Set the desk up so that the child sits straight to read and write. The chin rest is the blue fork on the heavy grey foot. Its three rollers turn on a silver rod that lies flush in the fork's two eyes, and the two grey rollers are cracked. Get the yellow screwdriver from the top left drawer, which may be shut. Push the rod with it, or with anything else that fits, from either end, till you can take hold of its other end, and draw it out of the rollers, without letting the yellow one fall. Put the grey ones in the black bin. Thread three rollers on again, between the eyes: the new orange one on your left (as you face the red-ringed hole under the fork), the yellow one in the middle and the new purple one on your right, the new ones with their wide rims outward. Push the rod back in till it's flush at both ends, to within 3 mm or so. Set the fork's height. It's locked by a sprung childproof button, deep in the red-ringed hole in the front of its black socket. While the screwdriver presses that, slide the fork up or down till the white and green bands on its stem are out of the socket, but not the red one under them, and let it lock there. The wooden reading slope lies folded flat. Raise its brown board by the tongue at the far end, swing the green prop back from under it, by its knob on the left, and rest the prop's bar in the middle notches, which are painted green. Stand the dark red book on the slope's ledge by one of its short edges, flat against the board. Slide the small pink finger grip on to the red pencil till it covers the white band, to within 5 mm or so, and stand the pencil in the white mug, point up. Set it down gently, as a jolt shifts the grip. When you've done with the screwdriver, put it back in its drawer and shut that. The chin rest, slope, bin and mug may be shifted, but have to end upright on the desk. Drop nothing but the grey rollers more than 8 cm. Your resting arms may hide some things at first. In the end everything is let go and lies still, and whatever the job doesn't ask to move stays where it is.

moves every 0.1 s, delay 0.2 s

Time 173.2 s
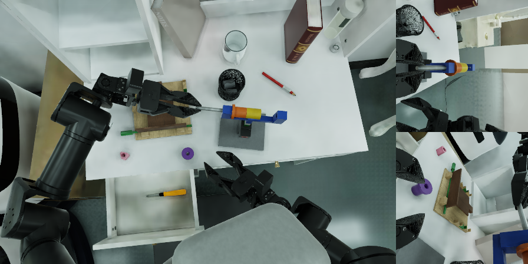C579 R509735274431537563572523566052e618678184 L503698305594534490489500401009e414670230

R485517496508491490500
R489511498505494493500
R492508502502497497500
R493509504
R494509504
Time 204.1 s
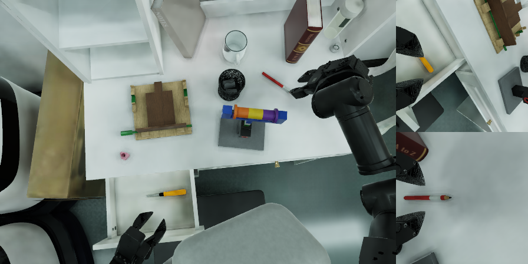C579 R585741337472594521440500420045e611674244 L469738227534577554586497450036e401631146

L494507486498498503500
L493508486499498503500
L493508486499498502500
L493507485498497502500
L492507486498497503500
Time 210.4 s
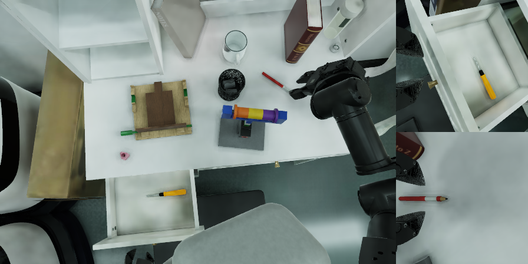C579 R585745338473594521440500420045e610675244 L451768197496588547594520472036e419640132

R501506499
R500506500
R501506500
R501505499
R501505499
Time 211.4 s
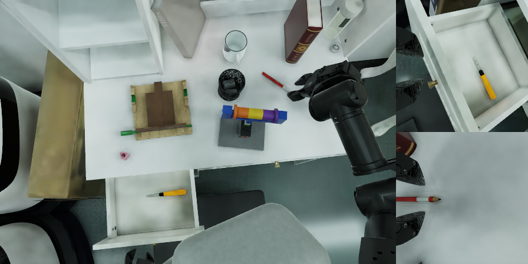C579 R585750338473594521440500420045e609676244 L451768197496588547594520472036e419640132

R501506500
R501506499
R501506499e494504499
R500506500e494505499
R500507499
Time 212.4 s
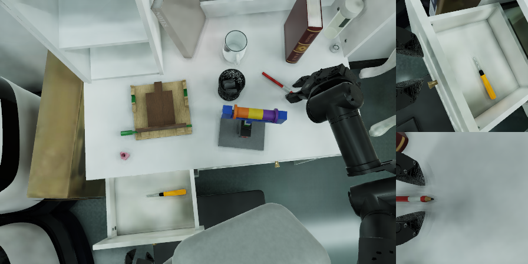C579 R585755338472594521440500420045e606678244 L451768197496588547594520472036e419640132

R502500500
R502500500
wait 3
R501499500500500499460 L499500505
R501499500500500499460 L499501511
R500500500500500500466 L499500516
R499501499500500500485 L498500518
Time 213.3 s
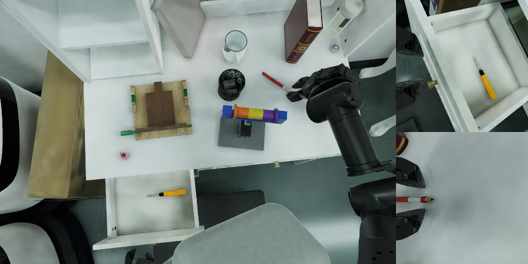C579 R586754338473594521440500420026e606678244 L451768197496588547594520471036e419640132

R499501499500500500491 L498500517
R499501499500500500491 L497499519501499500500
R499495499500500500491 L498498517
R499489499 L498498512
R500486501 L499498508501499500500
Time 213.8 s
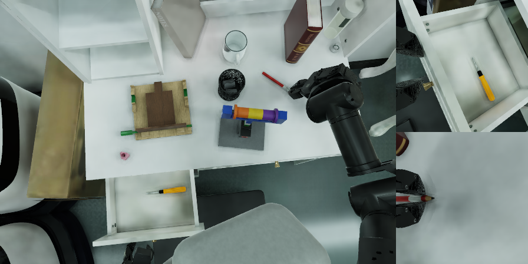C579 R585754338473594521440500420010e606678244 L451769204496589546594519472036e419644133

R499485501 L499499506
R499485501 L498499507
R498485501 L498498508501499500500
R499485501 L498498508
R498485502 L499498508502499499500
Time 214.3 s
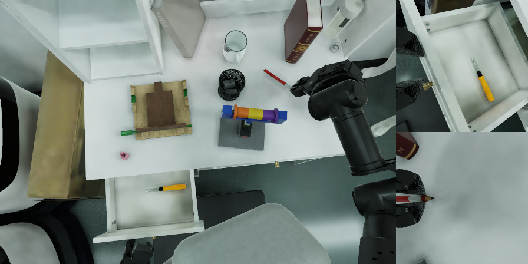C579 R586746338473594521439500421010e608676244 L451769206495589546594519473036e420645133

R499490501 L499498507
R497491503502498500491 L498499506
R495490504503497500491 L498499505
R493488505503496500491 L498499506501499500500
R494488505503496499491e507494502 L498499507e505502497
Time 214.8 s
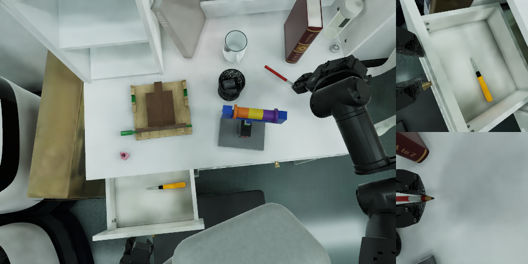C579 R584740339473593523441502419010e610675245 L451769208496588547595518474036e420646133

R494487506503497499491e507493502 L498499508501498500500
R493487505503497499491 L497498508
R492488505503497500491 L498498508502499500500
R494489505503497500491 L498498508
R494489506503496499491 L498498508502499499500
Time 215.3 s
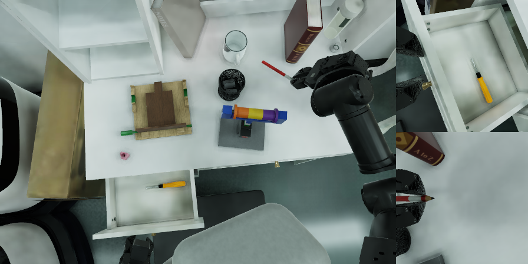C579 R582735341472593526445506417010e612673245 L450769209496588547595518476036e422647133

R492489506504496498491 L498498508
R491489507504495498491 L497499508501498500500
R491489506504495499491 L497499508
R493489507504496499491 L498498508502498499500
R492489507504496498491 L498497509
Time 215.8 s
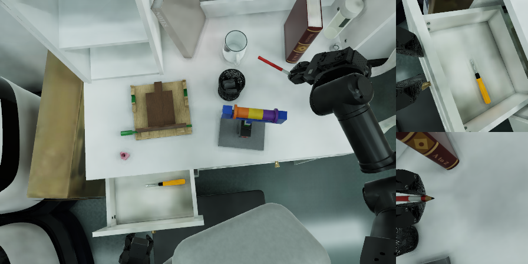C579 R578729344472591529451513414010e612672246 L450769211496588548596517478036e422648133

R493491506504496498491 L498498507
R492491506504495498491 L498499507501499500500
R493490506504495497491 L498498509501498499500
R492489507505494497491 L498498509
R492489507505494497491 L498498509502498500500
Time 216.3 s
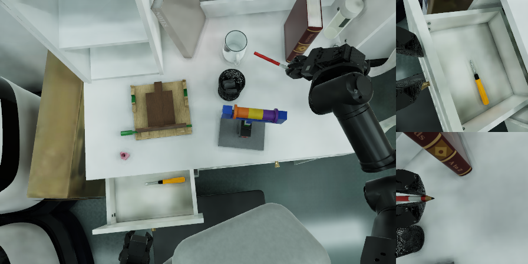C579 R574724348472590534459521411010e613671247 L450769214496587549597515480036e423649133

R493490506504494497491e505493503 L498498510502498499500
R494492504503496498491e505493503 L498498508
R494492504503495498491 L497498508502499500500
R491491505504493497491 L498499509502498500500
R491489506505493496491 L498499510502498499500
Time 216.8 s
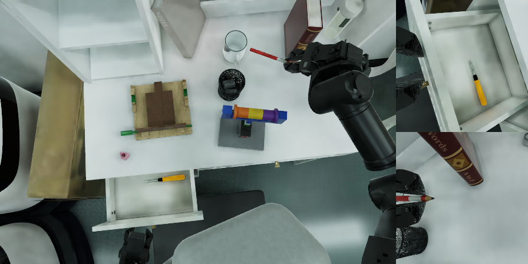C579 R571719351473588538469529410010e614669248 L450769216496586550597514483036e423650133

R492489506505493495491 L498498510502498499500
R494493504503495497491 L497499507
R494493504503494497491 L497499509501498500500
R493491505505492495491 L497499511502497499500
R492489507506492494491 L497498513502497499500
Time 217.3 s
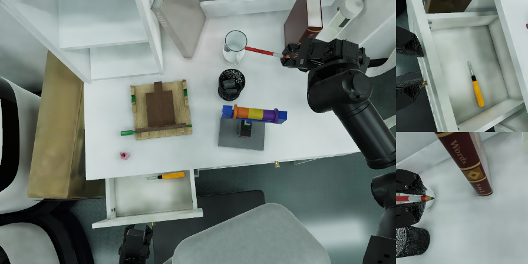C579 R567714354474587541481537409010e615667249 L450769219496586551598513486036e424652133

R493493504504494496491 L497498510
R494493504503493496491 L497497512502498499500
R494491506505491494491 L497497516503496498500
R492490507506490493491 L497498519504495498500
R491491506506489493491 L497498519504496498500
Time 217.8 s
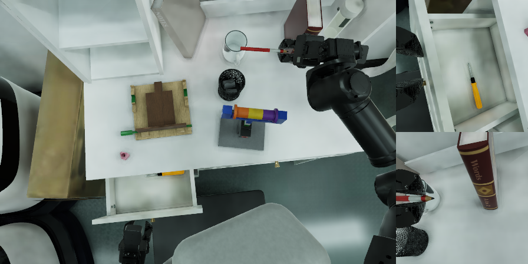C579 R564710356475586545496545411010e616665251 L449769223496585553599511490036e426654133

R491491506506488492491 L496498518503496498500
R493491506506488492491 L496498517503496498500
R492491507506488492491 L496498517503496498500
R493492507506488491491 L496498517503496498500e511510500
R491492507507487490491 L496498518503496498500e511510501
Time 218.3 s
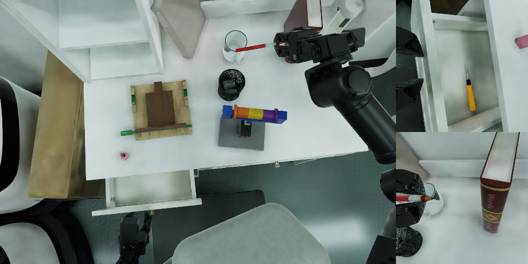C579 R560705359477584550521554419010e617661253 L449769230496582556600507498036e429658134

R491493507507486490491 L496498517502496498500
R491494507507485490491 L496498517502496499500
R492493508508486490491 L496498517503496499500
R491494508507486490491 L496499517503497499500
R490495508507485490491 L496499517502497499500
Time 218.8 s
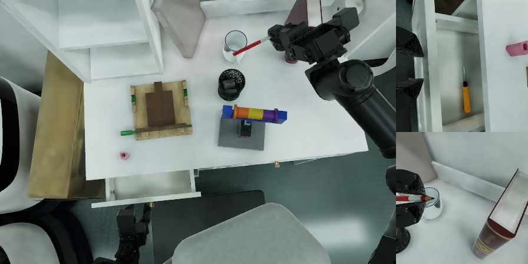C579 R555701363478580555550558436010e617657255 L448769237495581559600503504036e433663135

R491495509508486490491e496496506 L496498518502498499500
R492496508507486489491e495497506 L496498517502498499500
R489497507507486490491 L496498517
R489495509508486490491 L496498517502498500500
R489498508507485490491 L496498517e506510506
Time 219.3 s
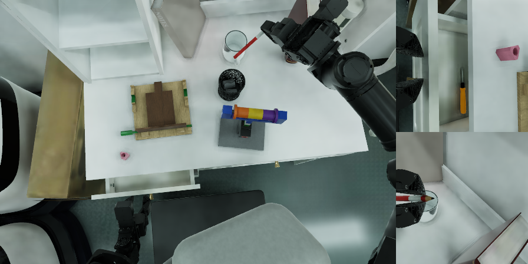C579 R550698367477577560575553461010e616654258 L447769245495579561600501508036e434667138

R488498508507485490491 L497498517
R489498509507486489491 L497498517502499500500
R488499508507486489491 L496498517
R488498508508485490491 L497498516
R488499508507485490491 L497498517
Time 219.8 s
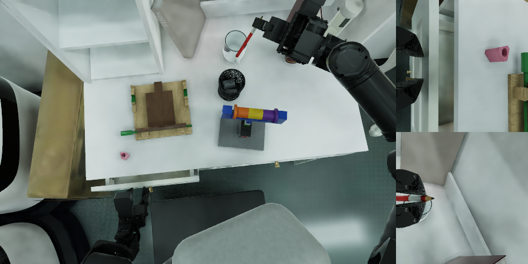C579 R544697372474572565592539493010e613648263 L446769253494578562600500510036e436672142

R489500509507486489491 L497498517
R488499509507486489491 L496497517502500500500
R488500508507486489491 L496498517
R488500508507486490491 L497498516
R492501504504491494491 L497498511
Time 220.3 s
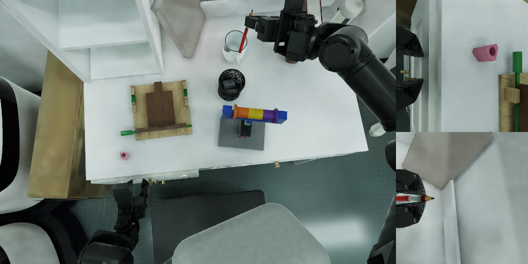C579 R538696376470568567595520523011e610644268 L445769260494577563600500510036e436676146

R494501504503493494491 L498498505
R492501505504491493491 L498498502
R490500504504491494491e493500504 L498498502
R493502504503493495491e493501503 L498498502
R493502505502495497491 L498498502
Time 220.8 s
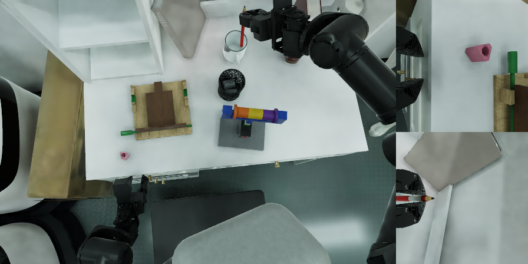C579 R535696379467566567592507539011e607641270 L445769262494577563600500510036e435678148

R495503504502496497491 L498498502
R495503504502496497491 L499498502
R496503503 L499499502
R496503503 L499499502
R496503503 L499499502
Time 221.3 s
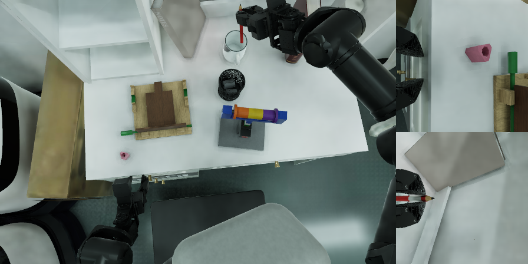C579 R532697381465565567589500546011e604641272 L445769262494577563600500510036e435678148

R496503503 L499499502
R497502503 L499499502
R497502503 L499499502
R498502501 L499499502
R497502501 L499499502
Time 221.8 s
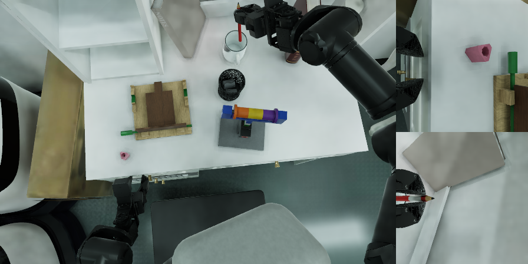C579 R531698384465565567589499546011e601641273 L445769262494577563600500510036e435678148

R497502502 L499499502
R497503502 L499499502
R497503503 L499499502
R497503503 L499499502
R497502502 L499499502
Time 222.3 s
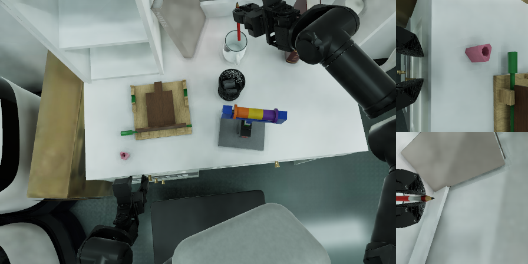C579 R531699385465565567589499546011e600641273 L445769262494577563600500510036e435678148

R497502502 L499499502
R498502502 L499499502
R498501500 L499499502
L499499502
L499499502
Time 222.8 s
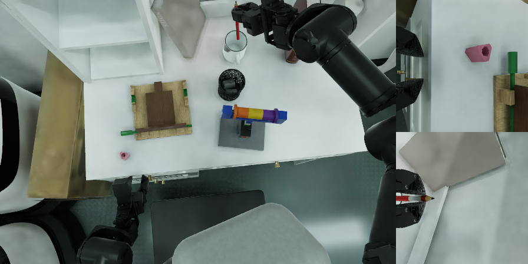C579 R530700386465565567589499546011e598641274 L445769262494577563600500510036e435678148

L499499502
L499499502
L499499502
L499499502
L499499502
R500502500 L499493500
R500503500 L499487498
R500504499 L499484496
R500506498 L500486494501501500500
R500506498 L500487493
R500506499 L500488492
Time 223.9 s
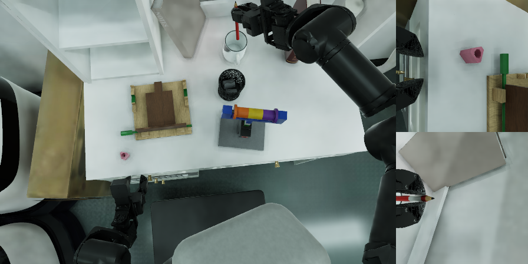C579 R530700386465565567588499547011e598641274 L445764262494576564600500510036e435676146

R501505499 L500488492
R500505499 L500489492
R500505499 L499489495501503500500
R500506499 L498488498502505499500
R500506499 L496487499502505499500
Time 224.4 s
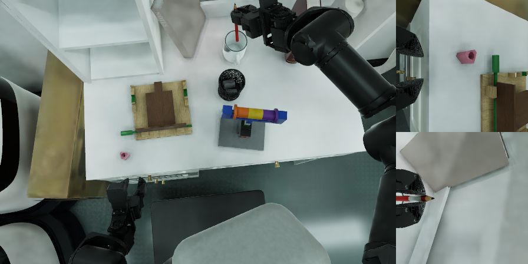C579 R529702385465565567588499547011e598642274 L445756259496575566600499508036e433671142

R500506499 L496487500502504499500e494491495
R500506500 L497487500502504499500e495491495
R500507499 L496487500502504500500
R500507499 L496487500502505500500
R500506499 L497488500502505499500
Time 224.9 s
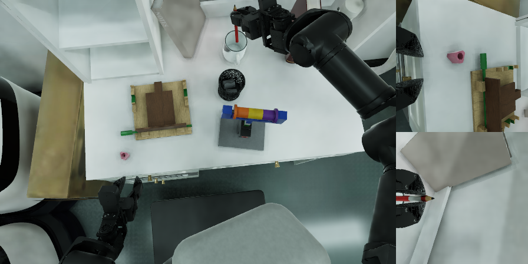C579 R530704385465565567589499547011e598643273 L443749260502572569600497500036e429666140

R500506499 L496488501502505499500
R500506499 L496488502502505499500
R500507499 L495487502502505499500
R500507500 L496488502502505499500
R500507499 L496488502502506499500
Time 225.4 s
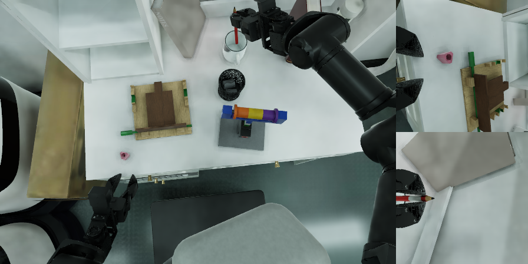C579 R530706385465565568589499547011e598644273 L441742262510569572599495491036e424662139

R500505499 L497492501502504499500
R500505499 L495492502502504500500e498495498
R500506500 L496491502502505499500
R500507499 L494489503502504499500
R500507499 L495490502502505499500
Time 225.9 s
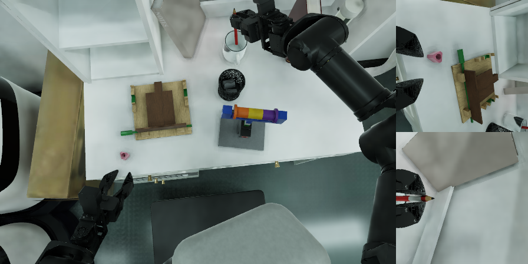C579 R530708385465565568589499547011e597645273 L440736264517565574598494482036e421658139

R500506499 L495490503502505499500
R500506499 L494490503502505499500
R500505499 L495493501501504500500
R500506499 L495494502501503500500
R500506500 L496492503502504499500
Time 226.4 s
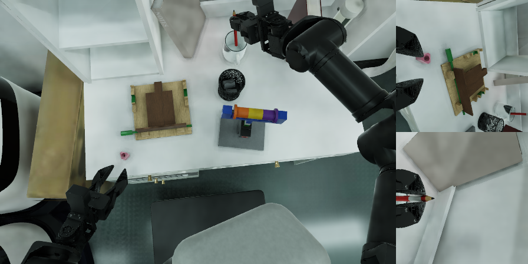C579 R530710385465565567589499547011e597645273 L438730267525561575596493473036e418656140

R500507499 L494491504502505499500
R500506499 L494491504502505499500
R500507499 L494490505502505499500
R500507499 L494491505502505499500
R500506499 L495493504502504500500
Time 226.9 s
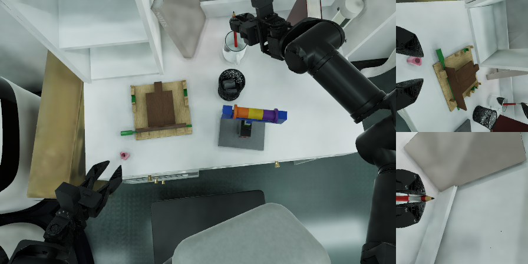C579 R530712385465565568589499547011e596646273 L437724270533557576593493465036e415654141

R500505499 L495493504501503500500
R500505500 L496491505502504499500
R500506499 L494490506503505499500
R500507499 L494490506502505499500
R500507499 L494490507502505499500
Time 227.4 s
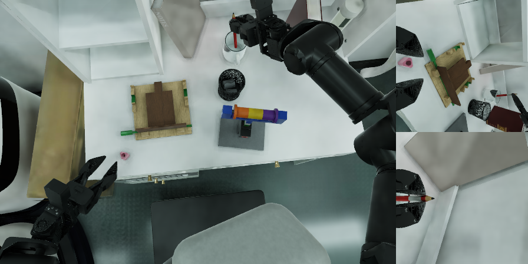C579 R530714385465565567589499547011e596647273 L435718273541552575590493456036e412653143

R500507499 L494489508503505499500
R500505499 L494492506502503500500
R500505499 L495492505502504500500
R500506500 L496491505502505499500
R500507499 L493490507502504499500e496505508
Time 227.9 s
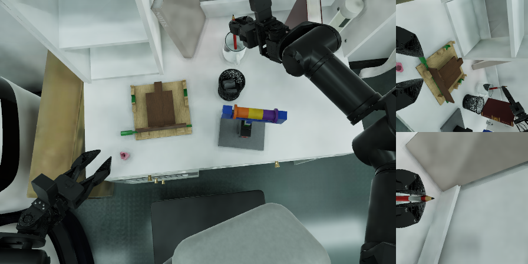C579 R530716385465565568589499547011e595648273 L433712276548548573585494448036e409653147

R500507499 L494489507502504499500e496505508
R500506499 L493489508502504499500
R500506499 L494490507502505499500
R500506499 L494491506502504499500
R500506499 L494491506502504499500
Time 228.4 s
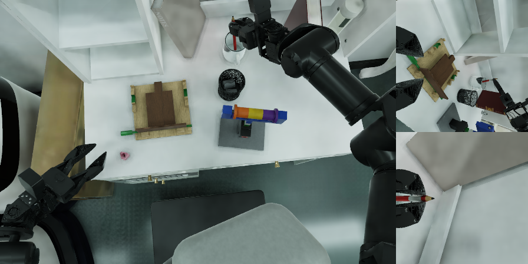C579 R530718385465565567589499547011e594649273 L431707279555544571581495442036e406654150

R500506499 L494490506503505499500
R500506499 L494489507503505499500
R500506499 L494490506502504499500
R500506499 L494489506502504499500
R500506499 L494490506502505499500
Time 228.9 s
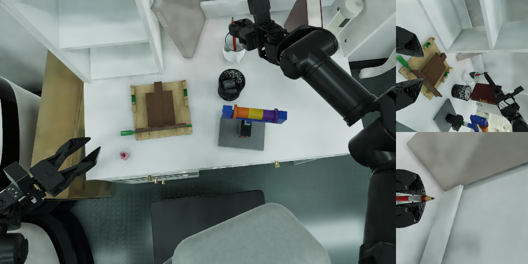C579 R530720385465565567589499547011e594650272 L428700282562539568575496434036e403655155

R500506499 L494491506502504499500
R500505499 L495492505502503499500
R500504499 L497494503501504499500
R499503499 L497495503501504499500
R499503499 L497495503501503499500
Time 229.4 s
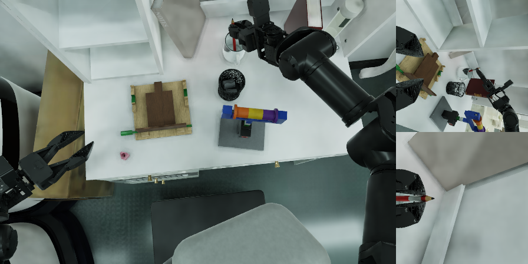C579 R530722385465565567589499546011e593650272 L426695285567535565570498429036e400654159

R500503499 L497496502501502499500
R501503499 L498497502501502499500
R500503499 L498498502500502499500
R500503500 L498498502500502500500
R500503500 L498497501501502500500
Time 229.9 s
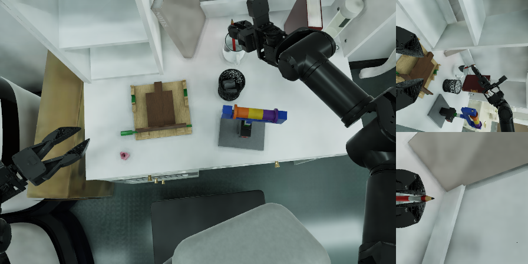C579 R530722385465565567589499547011e593650272 L425692287571532562566499425036e398654163

R500503499 L499498501
R500503499 L499499501500502499500
R501503499 L499499500
R500502499 L498500501
R500502499 L499499501500501499500
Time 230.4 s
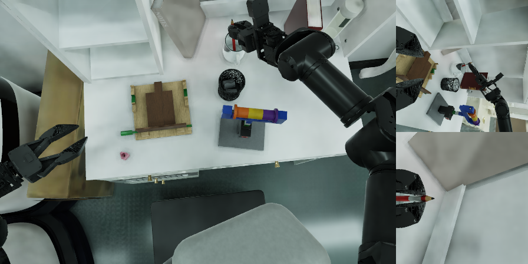C579 R530723385465565567589499547011e593651272 L424690287573531561564500423036e397654165

R500503499 L498499501500502499500
R501503499 L498499500
R500502499
R500503499 Le502504501
R501505500
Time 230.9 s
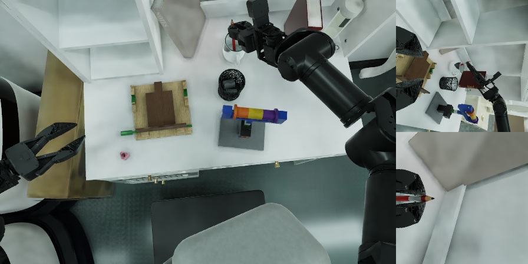C579 R530723385465565567588499547011e593651272 L424688288574530560563500422036e396654167

R500506499
R500506499 L501502499
R500504499 L501502499
R500503499 L501502499
R500502499 L501502499
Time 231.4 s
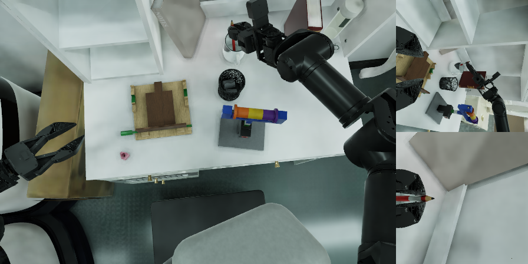C579 R530724385465565567589499547011e592651272 L423688288574530560563500422036e397655167

R500502499 L501502499
R500502499 L501502499
R500502499 L500502499
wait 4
R500500500500499500539
R500500500500499500539
R501500501500500500532
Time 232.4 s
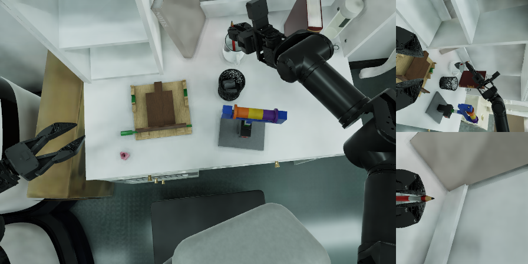C579 R529725385465565567588499547015e592651272 L424688288575530559562500422036e397655167

R501499501500500500514
hold
hold
hold
hold
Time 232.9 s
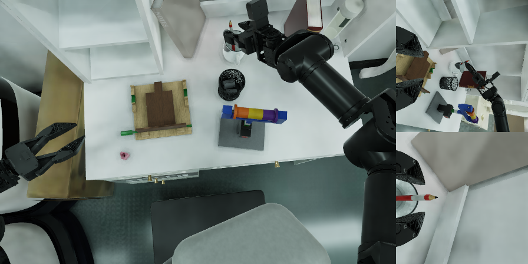C579 R530725385464565567588499547047e594651272 L423688288574530560562500422036e397655167

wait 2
R505489492
R509478483
R504474478499500499500
R496478474498499498500
R483486473496498497500
R479495474495498495500
R473499475495498495500
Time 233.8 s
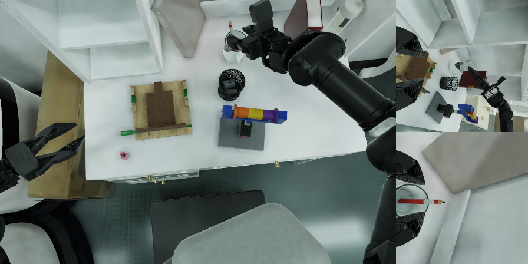C579 R531717375467569565588497548047e602648270 L423688288574530560562500422036e397655167

R472500475494498496500e485505505
R473500475494498496500e484506504
R473500475495498497500
R474502474495498497500
R475503474495498497500
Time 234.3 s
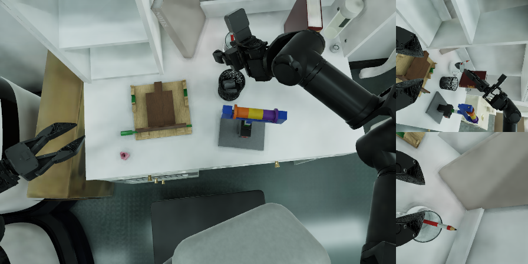C579 R519718360473579555586493551047e596649272 L423688288574530560562500422036e397655167

R474502473496498497500
R475502473496497497500
R474504472496497498500
R476503473497497498500
R476504471497497499500
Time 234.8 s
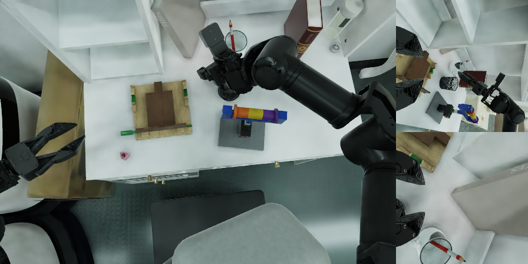C579 R509719347477584549583491554047e590650273 L423688288574530560562500422036e397655167

R476504472498497500500e489515495
R476506471499496501500e492517493
R476505470500496501500
R478505471501495501500
R476506469500494503500
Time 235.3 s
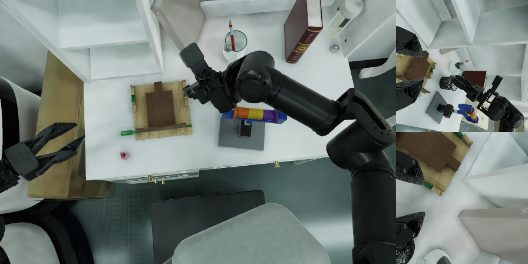C579 R497721333476586545580491559047e585656272 L423688288574530560562500422036e397655167

R479507470501495503500
R479507470503495503500
R479508469504493504500
R480509469503492505500
R482509469504492505500
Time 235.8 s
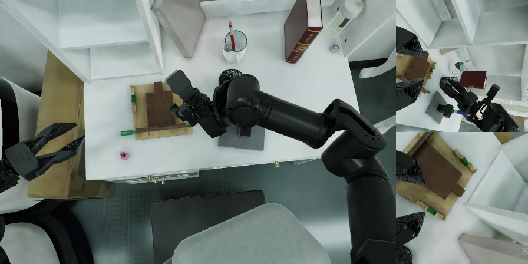C579 R485724317466582546573492568047e585663267 L423688288574530560562500422036e397655167

R481509470505492506500
R480511468504491507500e509519482
R481512468505491508500e510519481
R481512468505491509500
R482514468504490509500
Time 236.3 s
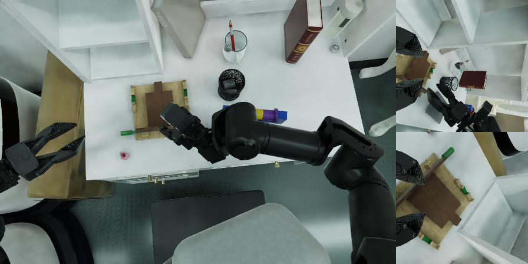C579 R476727304451573548564493577047e589670261 L423688288574530560562500422036e397655167

R482515469504489510500
R483516470505489510500
R483518470504489510500
R482519470503488511500
R483520472503489511500e501516478
